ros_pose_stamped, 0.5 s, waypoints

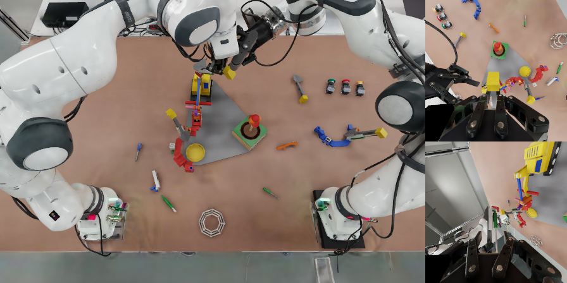R 478 -31 403, -46 81 -37, -22 -51 -83, 56. L 417 -5 425, 8 -8 -99, -85 52 -11, 15. Camera -83 20 1058, 34 0 -94, 0 -100 0
right_pose: {position: {x: 0.4775, y: -0.0308, z: 0.4034}, orientation: {x: -0.828, y: -0.023, z: 0.265, w: 0.494}}
right_gripper: {position: 0.0557}
left_pose: {position: {x: 0.4169, y: -0.0054, z: 0.4245}, orientation: {x: -0.486, y: 0.872, z: -0.055, w: 0.017}}
left_gripper: {position: 0.0154}

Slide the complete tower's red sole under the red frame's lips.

right_pose: {position: {x: 0.4775, y: -0.0309, z: 0.4032}, orientation: {x: -0.828, y: -0.023, z: 0.265, w: 0.494}}
left_pose: {position: {x: 0.4145, y: -0.0125, z: 0.4254}, orientation: {x: -0.473, y: 0.878, z: -0.069, w: 0.004}}
left_gripper: {position: 0.0003}
